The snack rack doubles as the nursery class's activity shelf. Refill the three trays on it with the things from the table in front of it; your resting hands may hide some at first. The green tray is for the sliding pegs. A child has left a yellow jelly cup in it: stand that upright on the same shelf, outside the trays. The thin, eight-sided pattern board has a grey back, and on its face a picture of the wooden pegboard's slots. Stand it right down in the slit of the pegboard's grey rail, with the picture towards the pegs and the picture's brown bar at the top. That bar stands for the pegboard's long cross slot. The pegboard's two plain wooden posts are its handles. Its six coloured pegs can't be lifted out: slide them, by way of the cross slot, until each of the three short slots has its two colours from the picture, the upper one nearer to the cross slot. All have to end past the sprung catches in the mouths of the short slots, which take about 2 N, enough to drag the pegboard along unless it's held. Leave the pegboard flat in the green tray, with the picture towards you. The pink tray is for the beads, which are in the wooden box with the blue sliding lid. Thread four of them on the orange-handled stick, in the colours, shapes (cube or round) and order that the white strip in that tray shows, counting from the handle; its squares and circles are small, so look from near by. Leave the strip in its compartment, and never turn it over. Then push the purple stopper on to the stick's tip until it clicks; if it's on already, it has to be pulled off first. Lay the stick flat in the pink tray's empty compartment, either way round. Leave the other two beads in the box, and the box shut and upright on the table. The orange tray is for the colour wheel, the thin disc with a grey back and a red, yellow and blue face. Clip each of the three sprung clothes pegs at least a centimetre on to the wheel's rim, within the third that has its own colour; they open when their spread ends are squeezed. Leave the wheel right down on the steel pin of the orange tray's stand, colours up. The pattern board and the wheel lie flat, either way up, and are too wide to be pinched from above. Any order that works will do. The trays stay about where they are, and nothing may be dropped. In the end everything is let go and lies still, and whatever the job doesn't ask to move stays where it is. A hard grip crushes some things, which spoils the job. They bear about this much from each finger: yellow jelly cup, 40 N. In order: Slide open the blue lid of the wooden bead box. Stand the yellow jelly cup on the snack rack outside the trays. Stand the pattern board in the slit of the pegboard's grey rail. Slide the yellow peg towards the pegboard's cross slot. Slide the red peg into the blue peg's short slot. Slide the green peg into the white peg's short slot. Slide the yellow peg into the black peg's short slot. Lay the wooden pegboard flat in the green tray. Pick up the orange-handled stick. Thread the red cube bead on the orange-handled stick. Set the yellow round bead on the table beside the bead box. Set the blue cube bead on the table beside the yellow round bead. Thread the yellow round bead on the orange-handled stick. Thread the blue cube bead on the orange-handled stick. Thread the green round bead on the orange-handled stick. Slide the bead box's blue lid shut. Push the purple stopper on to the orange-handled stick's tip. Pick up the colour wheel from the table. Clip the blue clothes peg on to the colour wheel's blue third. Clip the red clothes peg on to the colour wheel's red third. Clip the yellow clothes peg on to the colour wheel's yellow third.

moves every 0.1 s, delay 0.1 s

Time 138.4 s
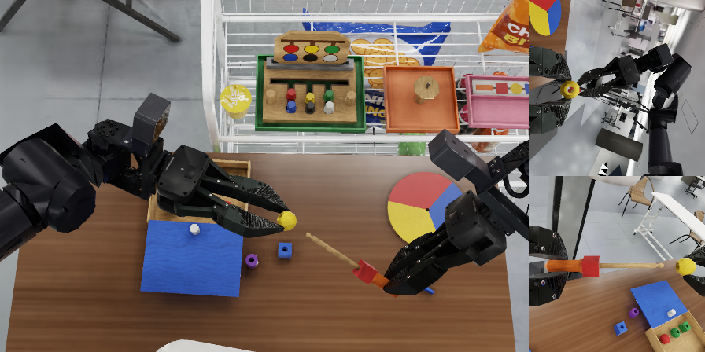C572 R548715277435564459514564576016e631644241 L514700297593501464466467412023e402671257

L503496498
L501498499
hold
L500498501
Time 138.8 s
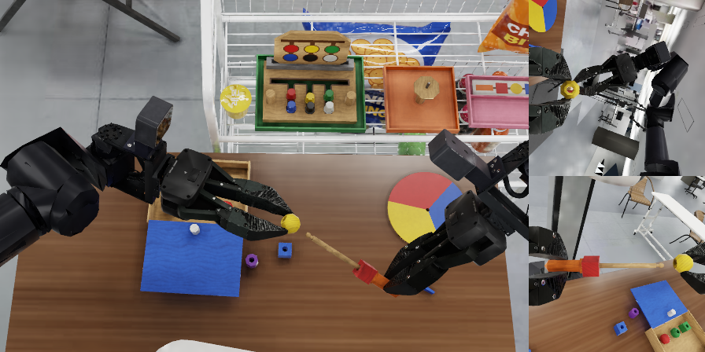C572 R548715277435564459514564576016e631644241 L515699296593499464465467412023e402672257

L500498501
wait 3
L503503498500501501490
L506506497499503502490
L507508496499504502490
L507506497
L506505497
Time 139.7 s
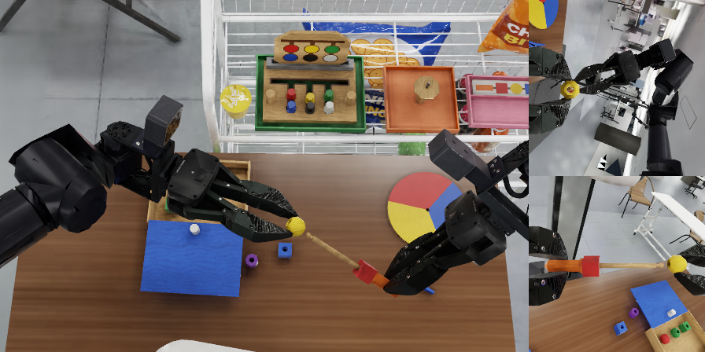C572 R548715277435564459514564576016e631644241 L517701295592500460463466414023e404672259

L504504498
L505504497
L506504496
L505503496
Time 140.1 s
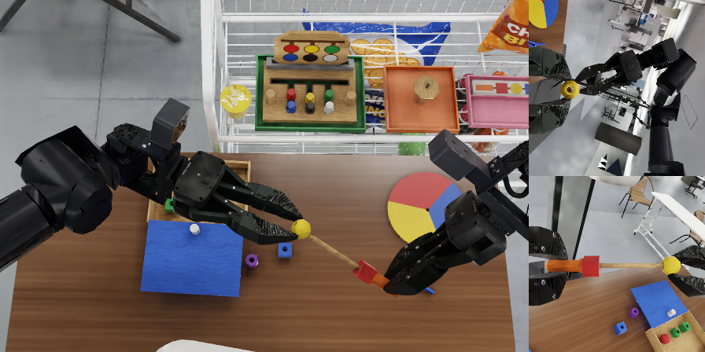C572 R548715277435564459514564576016e631644241 L519702294592500460463466414023e405673259

L503502498
L501502499
L501502499
hold
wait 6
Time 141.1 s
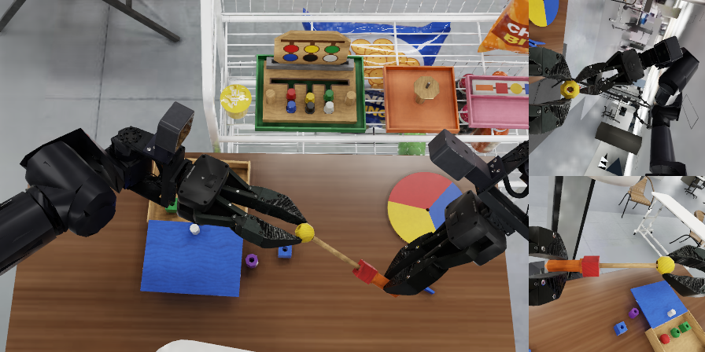C572 R548715277435564459514564576016e631644241 L520702293592501460463466414023e406673259

L510504495
L519508490
L524510486
L523510487
L513506492500500500514
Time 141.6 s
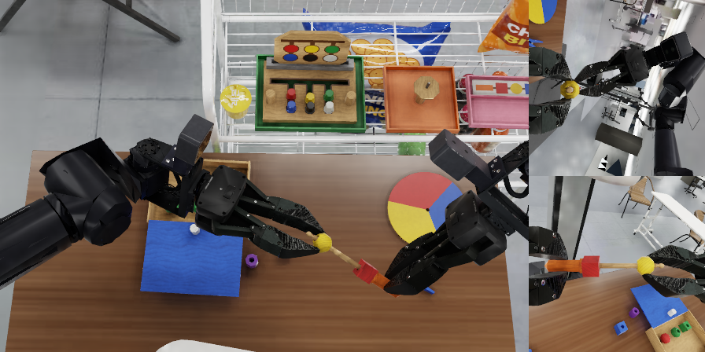C572 R548715277435564459515564576016e631644241 L527705290592501460463466413023e408676259

L503502497500500500514
L498500500500500500512
L497500500500500500506
L484501506500500502496
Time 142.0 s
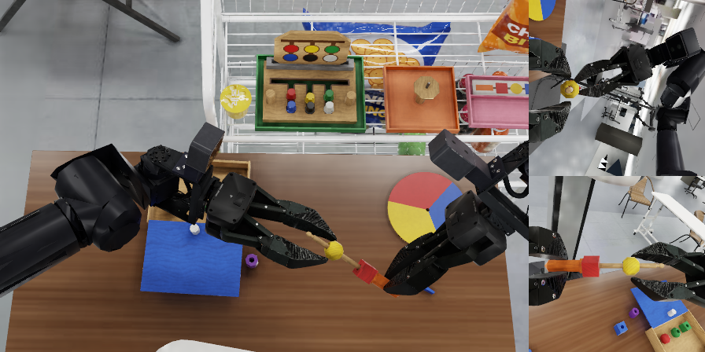C572 R548715277435564459514564576016e631644241 L529706288592501460463466413035e409677259

L471502512501500503500
L469502515
L479511512505498508500
L485520509508498515500
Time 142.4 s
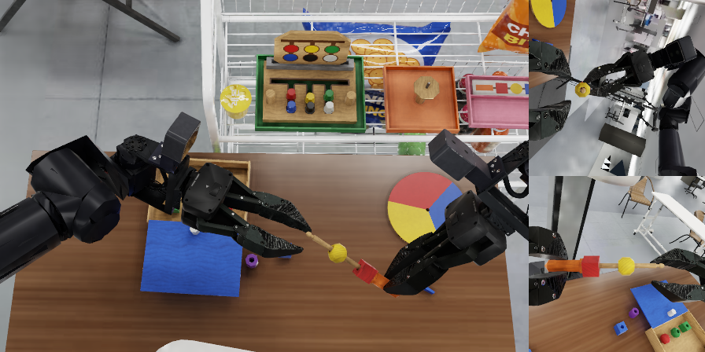C572 R548715277435564459514564576016e631644241 L520708292592506461465466413031e406674259

R506500489 L491520506509498517500
R512500478 L495520505509498517500e491489500
R516502473 L497520502508499517500e494491501
R515502472 L498518504509498517500
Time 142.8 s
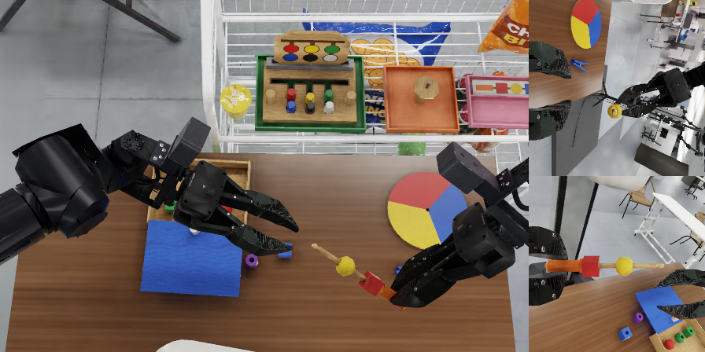C572 R551714272435564459514563576016e633642236 L517718294588533466475470408031e402669259

R509502483 L498518503509498517500
R504502494 L498519503509498517500
L498520503509499517500
L499518502508499516500
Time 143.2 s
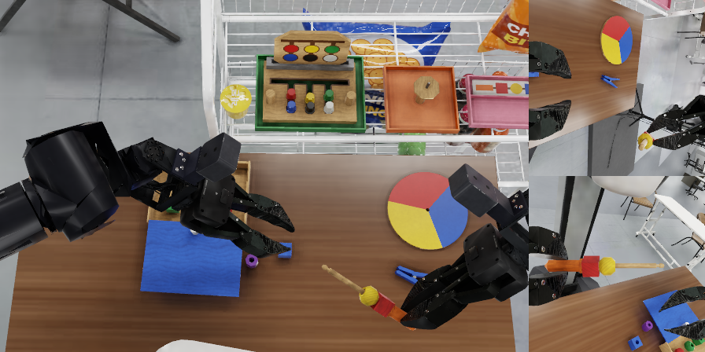C572 R553714266435564458514564576016e635639231 L517728296578558476486478403031e402664262

L500518502508499516500
L500519502509499517500
L501517501508499516500
L501514500507500513500
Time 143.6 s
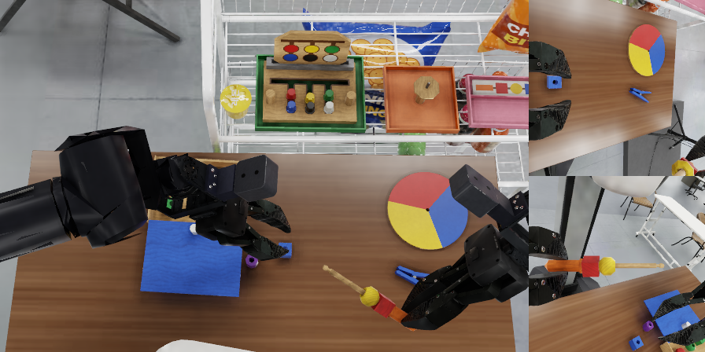C572 R553715266435564458514564576016e635639231 L516737298561578487493488401031e406662267

L501511500505500510500
L501505500502500505500e508504503
L501504500502500504500e507505502
L499507501503499505500
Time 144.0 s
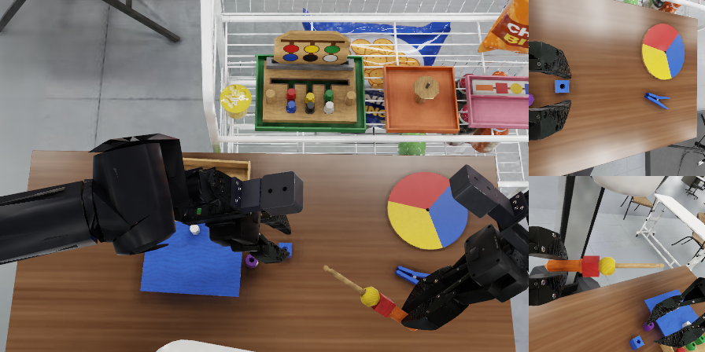C572 R554715266435564458514564576016e635639230 L516742298551586492495494400031e412662270

L501506499503500505500
L500506499502500505500
L501506500502500505500
L500506501503499506500
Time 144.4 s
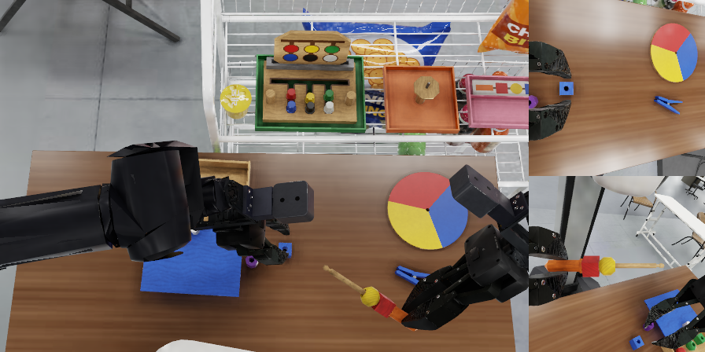C572 R554715266435564459514564576016e635639230 L516745298544590497496498400031e415663272

L500504500502500504500
L502500498
hold
hold
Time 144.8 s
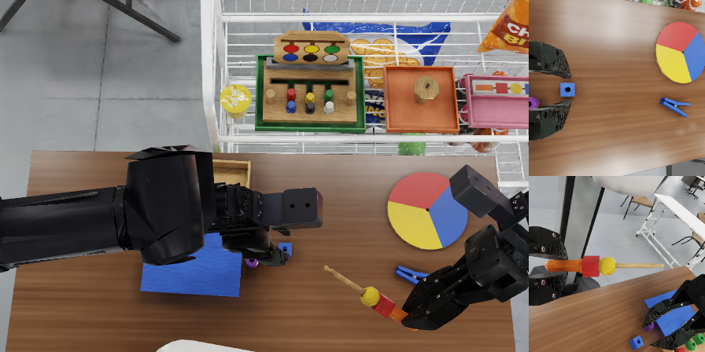C572 R554715266435564459514564576016e635639230 L516746298541591499496500400031e418664273

hold
L500510500
L499521500500499500500
L498532497
L499536497
L499524497
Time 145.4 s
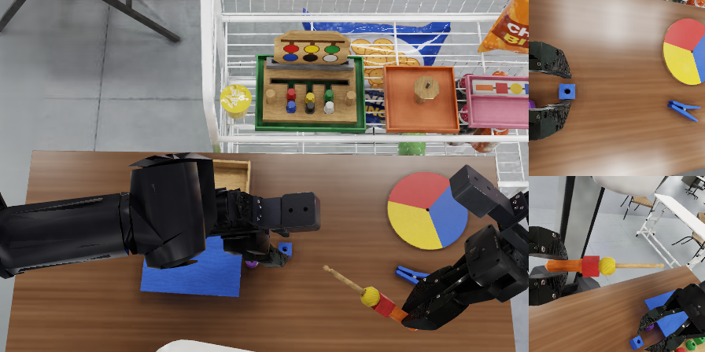C572 R554715266435564459514564576016e635639230 L516755299541591500497501400031e419666272

L499511498
L501504501
L500503499499500500470
L500502498499500500470
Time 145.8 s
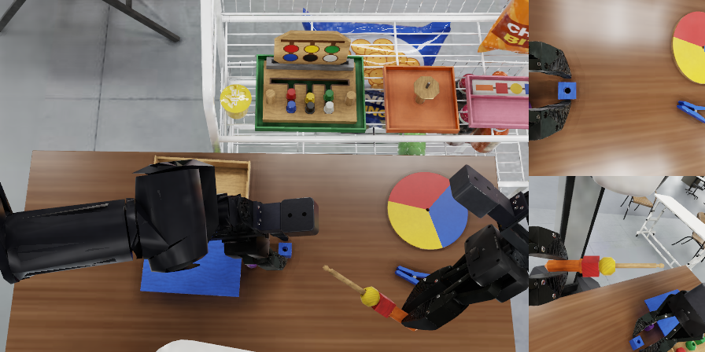C572 R554715266435564459514564576016e635639230 L516759299541591499497500400027e419669271

L500501499500500500478
L500501499500500500480
L500501499500500500480
L500501499500500500480
L500486499
L500470499499500499490
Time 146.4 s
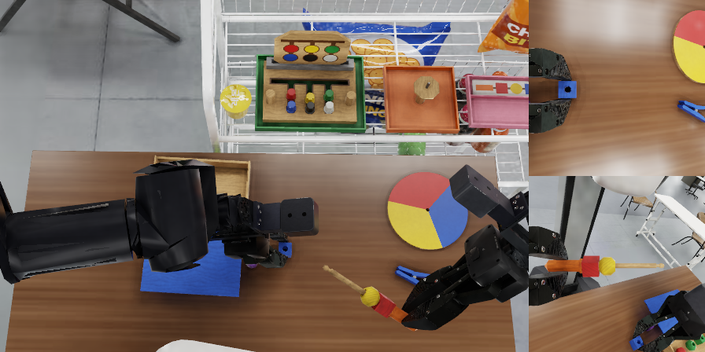C572 R554715266435564459514564576016e635639230 L515759298540592498497500400021e419668271

L500468505
L499468505498500494490
L499465501494500489490
L497473506496499491490e481497491
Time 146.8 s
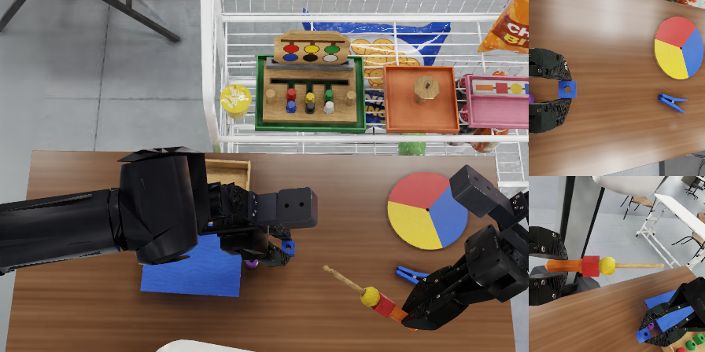C572 R554715266435564459514564576016e635639230 L516746297546588494496496400021e415664271

L498477505496499490490e482500488
L501475500493500485490
L496473502491499484490
L495475503491499485490
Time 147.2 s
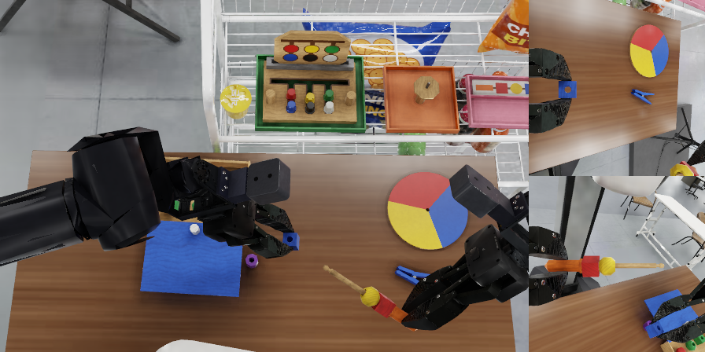C572 R554715266435564459514564576016e635640231 L517735297562577486493487401021e407663267

R498499515499501502490 L497478503492499487490
R496499530498502503490 L498481503493499489490
R495499535499502503490 L498483502495499490490
R497498520 L498480502494499488490
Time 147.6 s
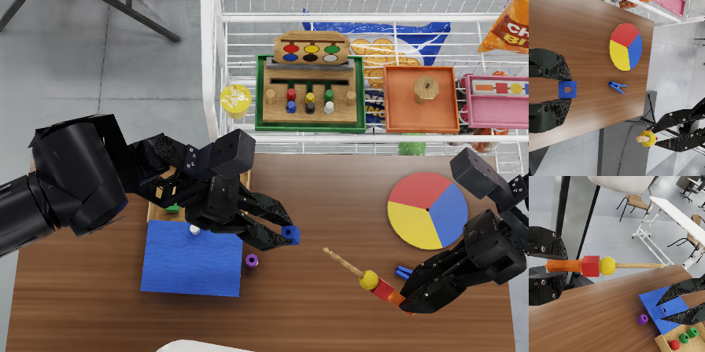C572 R553715273433561458514566574016e633642235 L517725298575562478490477403021e402664262

R498498507 L498476501491499485490
R499498502 L498475503491499484490
R499498501 L498475502491499484490
R499498501 L498475502491499485490
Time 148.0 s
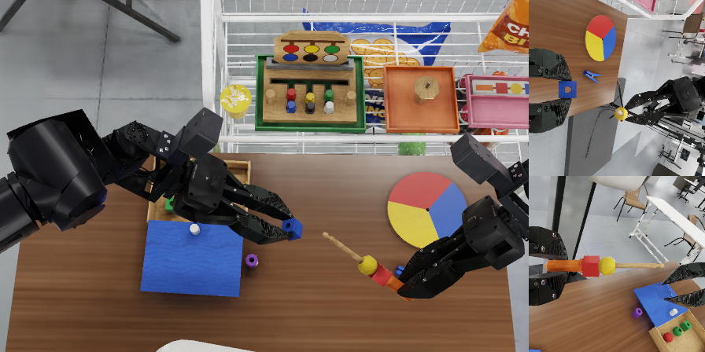C572 R553715276432561459514566574016e632643237 L517715298586541471484468407021e400667259

R499498501 L498475502491500485490
L498485502495500491490e503511494
L500487501496499492490e503511494
L501483500495500490490
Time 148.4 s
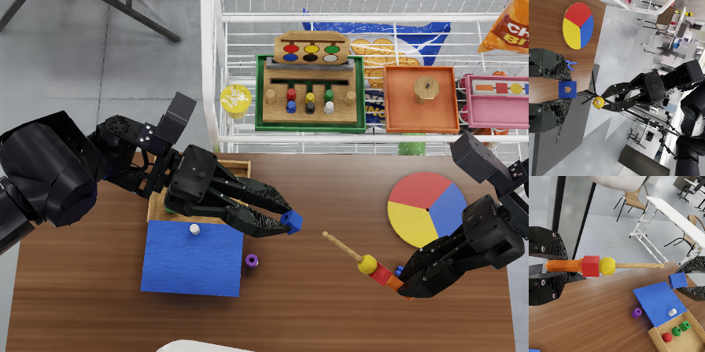C572 R553714276432561459514566574016e632643237 L516706298592523468478461410021e401670257

L500484501495500491490
L500489501497500494490
L503493499497500495490
L506495498497500496490
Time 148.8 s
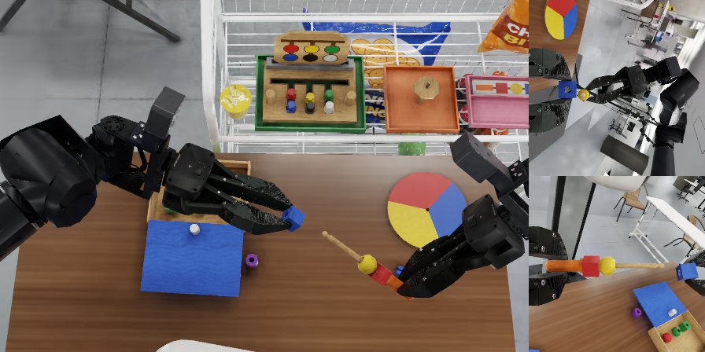C572 R553714277432561459514566574016e632643237 L516701298594510467474458413021e402673256

L506496497498500496490
L505495498498500496490
L505495497498500496490
L506495497498500496490
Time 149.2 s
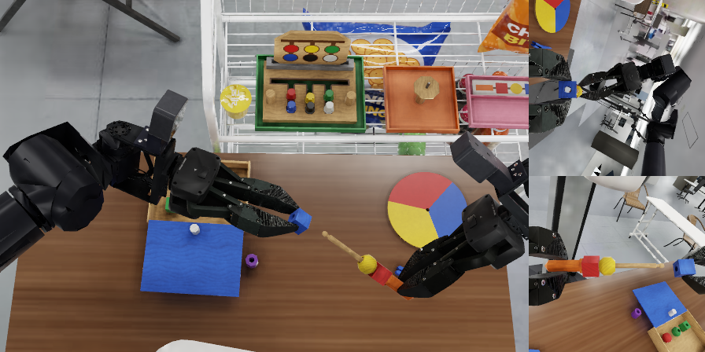C572 R553714277432561459514566574016e632643237 L519700297594504466471457414021e403675255

L504496498499500497490
L502498500
L500498501
hold
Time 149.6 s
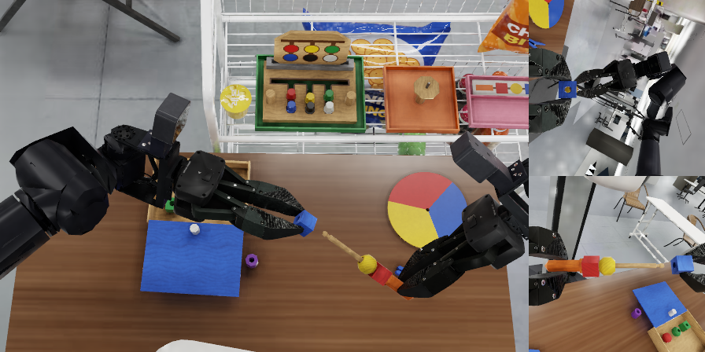C572 R553714277432561459514566574016e632643237 L520699296594501466470457415021e404676255

hold
L505500499
L509501498500500501490
L510501498
L506500499
L505501498
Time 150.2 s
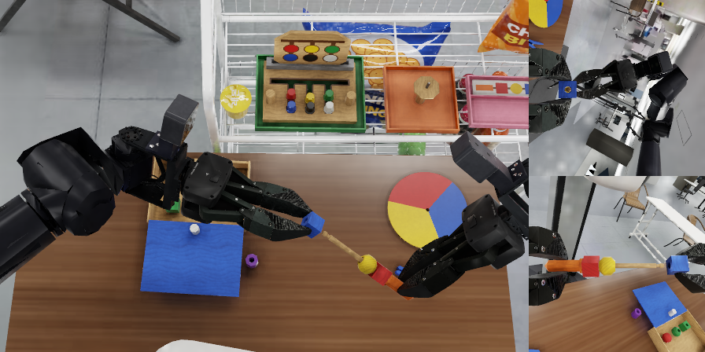C572 R553714277432561459514566574016e632643237 L523699295594501466470457415021e405677256

L506503497
L505503497
L505503497
L505503497
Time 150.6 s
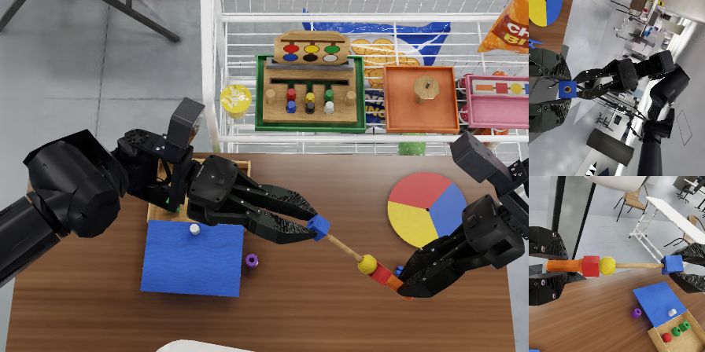C572 R553714277432561459514566574016e632643237 L525699295594502466470456415021e406677256

L504503497
L503501498
hold
hold
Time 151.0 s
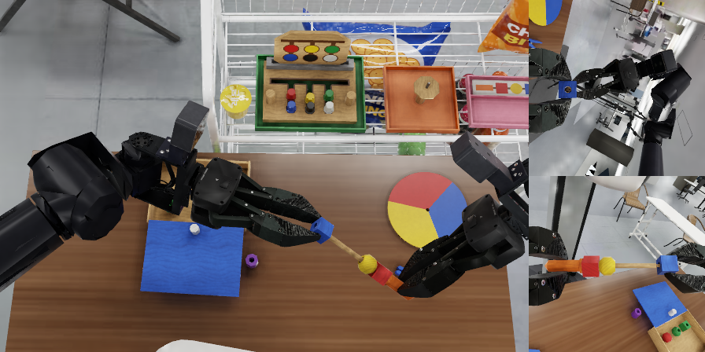C572 R553714277432561459514566574016e632643237 L526700294594502466470457415021e406678256

hold
L510505495
L519509490
L523511486
L522511486
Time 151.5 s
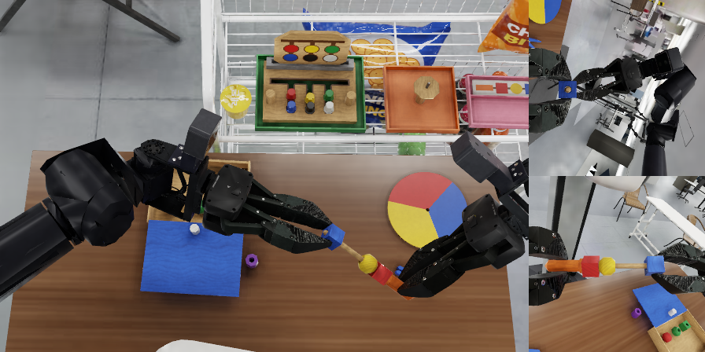C572 R553714277432561459514566574016e632643237 L531702291594502467471457415021e408679256

L512507492500500501516
L503502497500500501516
L498501501501500500513
L497501502501500500506
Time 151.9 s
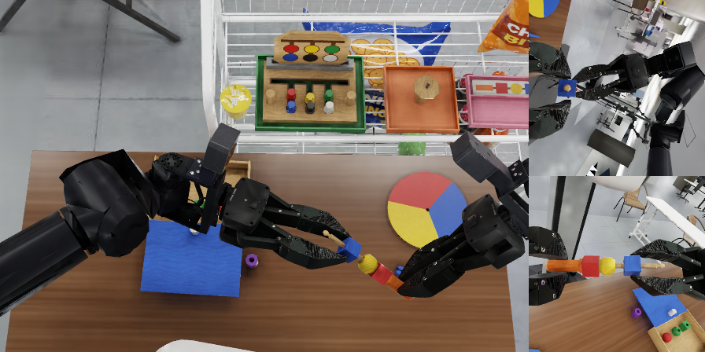C572 R553714277432561459514566574016e632643238 L535704288594502466470457415032e410681255

L483501506
L470501510
L468502515501499502500
L471507514505502505500
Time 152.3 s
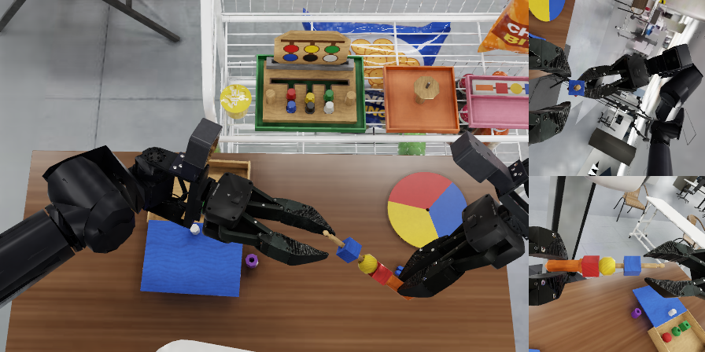C572 R553714277432561459514566574016e632643238 L528705290594503466470457415035e408680255

L470513514509505508500
L475513513508503508500
L478515513509504509500e499493505
L476519512511507511500e502492508
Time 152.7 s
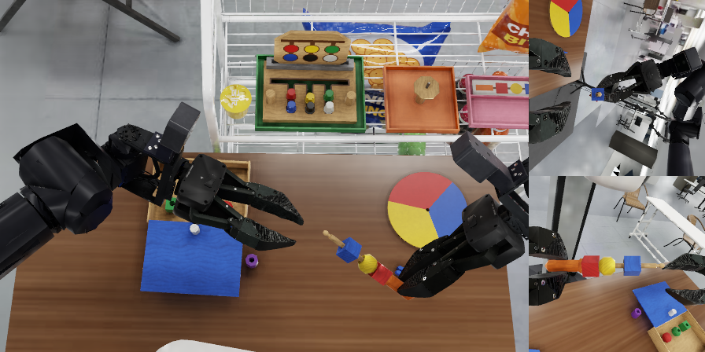C572 R553714277432561459514566574016e632643238 L517710295591516461469463412035e405675257

L477519515513507512500
L477519515513507512500
L477519514513507513500
L477519513513507513500
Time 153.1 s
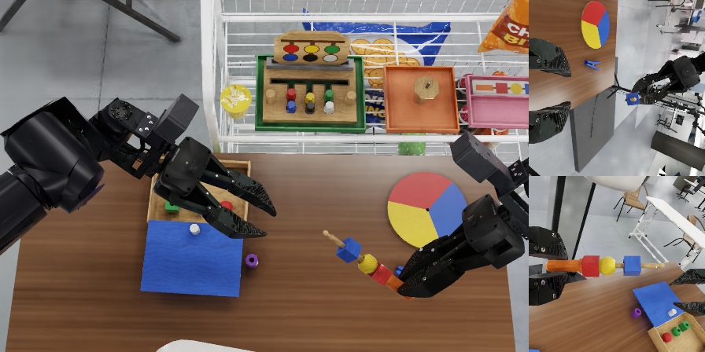C572 R553714277432561459514566574016e632643238 L508719300582538457465474410035e406671261

L476518513513508512500
L476520513513508512500
L477519513513508513500
L477519513512508513500
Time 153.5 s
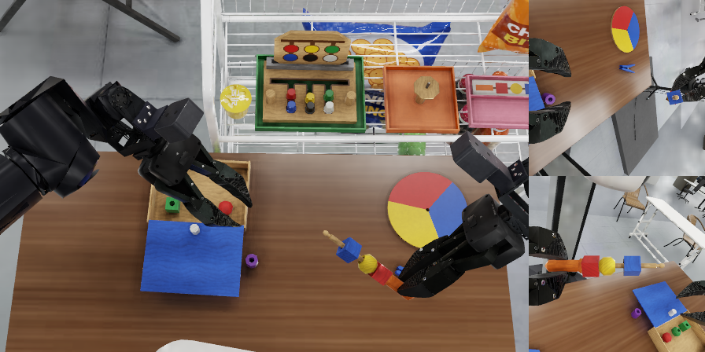C572 R553714277432561459514566574016e632643238 L498728305568560458458485411035e406667264

L476519514512507512500
L476520513513507512500
L477518512512507511500
L480515510510506510500
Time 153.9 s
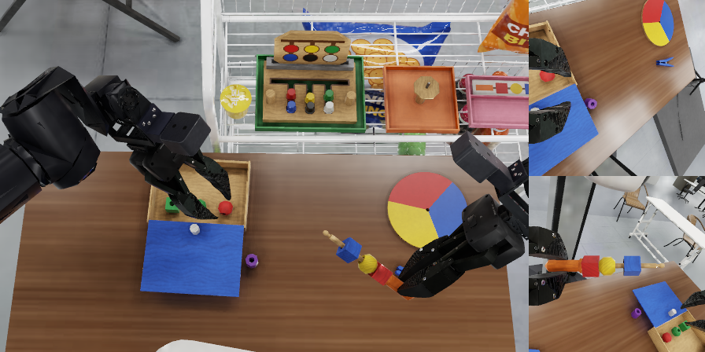C572 R553714277432561459514566574016e632643238 L489736311551578464449494414035e407664266

L483512509508504508500
L490506505504502504500e500502499
L491505505503502503500e500503499
L491507504504502504500
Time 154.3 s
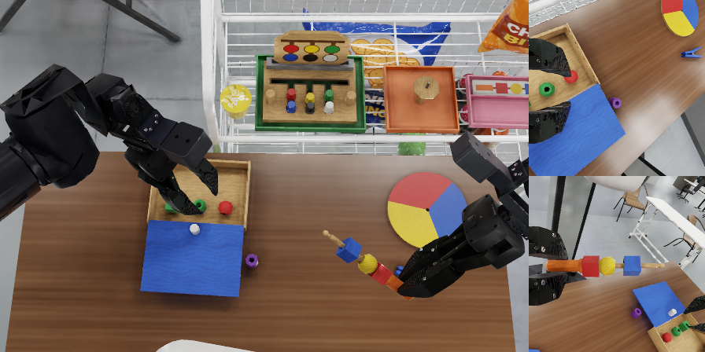C572 R553714277432561459514566574016e632643238 L483741314542586470445498417035e406663266

L492507504504502504500
L493505504503502503500
L493504504503501503500
L493504504503501503500
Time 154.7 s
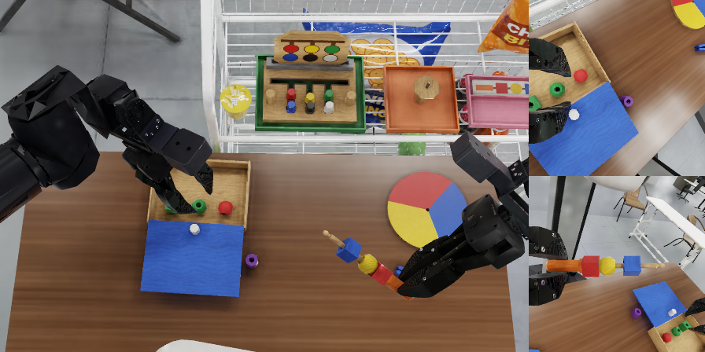C572 R553714277432561459514566574016e632643238 L481743315537589473442499418035e406663266

L493504504503501503500
L493504504503501503500
L495502502
L497500502
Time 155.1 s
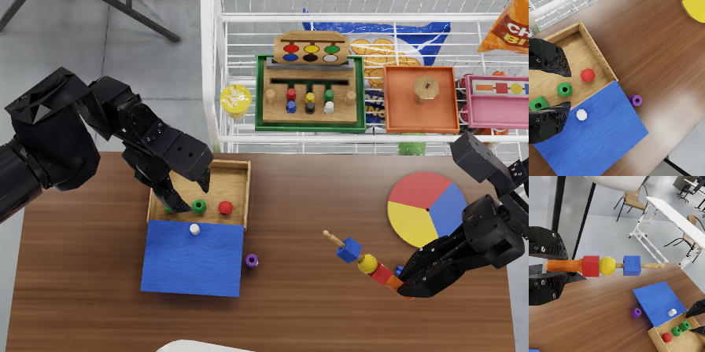C572 R553714277432561459514566574016e632643238 L479745316533591476441500419035e406663266

L498500502
L498500502
L498500501
L498500501
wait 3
L498510501500497500500
L498521502500495500500
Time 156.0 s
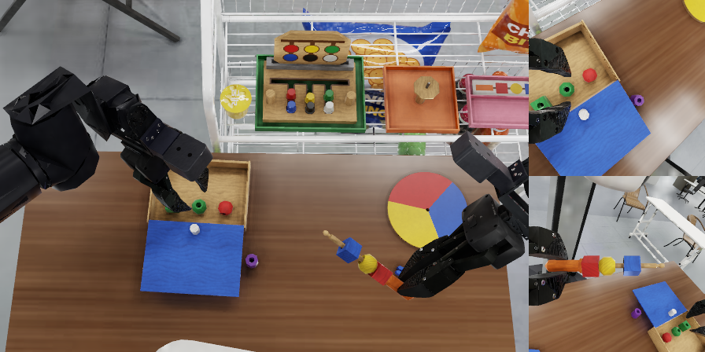C572 R553714277432561459514566574016e632643238 L478746317533591477442501419035e406663266

L498532499499496500500
L501536497
L502524496
L502510497
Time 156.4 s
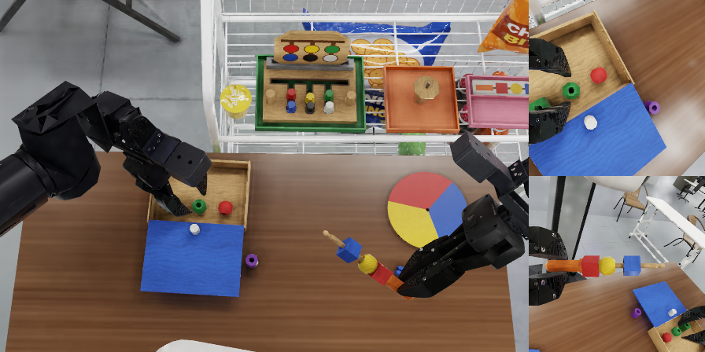C572 R553714277432561459514566574016e632643238 L477757318534591478446501416035e408667266

L502503499
L502502499500501500465
L502502499499501500465
L502501499499500500474
